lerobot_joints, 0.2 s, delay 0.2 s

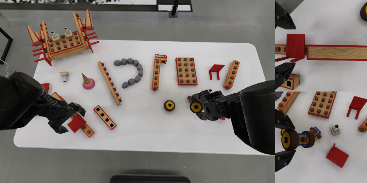R joints -118 -32 133 -127 126 -52 -11, 411 -146 129, 26 3 -96, -91 -32 -26, 51. L joints 51 153 -7 -107 -158 11 12, 353 357 56, -3 -3 -100, 75 -67 0, 79. Camera 213 86 740, 39 1 -92, 2 -100 0
{"right_j1.pos": -117.6, "right_j2.pos": -32.5, "right_j3.pos": 133.0, "right_j4.pos": -127.2, "right_j5.pos": 126.3, "right_j6.pos": -51.8, "right_j7.pos": -11.1, "right_grip.pos": 49, "left_j1.pos": 50.7, "left_j2.pos": 152.7, "left_j3.pos": -7.5, "left_j4.pos": -107.4, "left_j5.pos": -158.3, "left_j6.pos": 10.6, "left_j7.pos": 12.2, "left_grip.pos": 77}

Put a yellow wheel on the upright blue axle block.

{"right_j1.pos": -121.0, "right_j2.pos": -30.0, "right_j3.pos": 137.9, "right_j4.pos": -131.5, "right_j5.pos": 131.7, "right_j6.pos": -58.8, "right_j7.pos": -10.0, "right_grip.pos": 10, "left_j1.pos": 50.7, "left_j2.pos": 152.7, "left_j3.pos": -7.5, "left_j4.pos": -107.4, "left_j5.pos": -158.3, "left_j6.pos": 10.6, "left_j7.pos": 12.2, "left_grip.pos": 77}
